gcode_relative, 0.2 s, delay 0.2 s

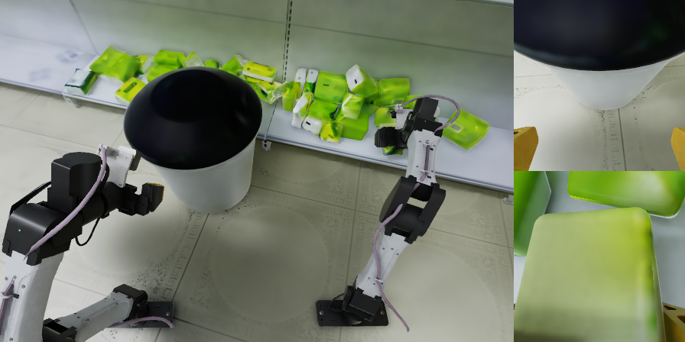R 508 -497 186, 57 -4 -82, -6 -100 1, 72. L 215 229 394, 74 -26 -62, -34 -94 -1, 88. Camera -160 -41 981, 57 0 -82, -1 -100 -1

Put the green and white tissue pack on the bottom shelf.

T1 G91 G1 X0.8 Y-0.4 Z-6.1 A0.1 B0.3 C-0.1 S66.6
T2 G91 G1 X0.0 Y0.0 Z0.0 A0.0 B0.0 C0.0 S87.9
